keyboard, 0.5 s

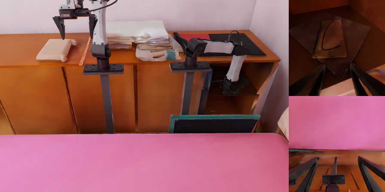R -244 351 845, 3 89 -46, -100 1 -4, 98. L 604 1003 1420, 19 60 77, 97 2 -25, 62. Camera 855, 0 59 80, 100 0 0

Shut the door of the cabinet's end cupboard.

L> a23 r47 s66 k5 q2 j2 x1
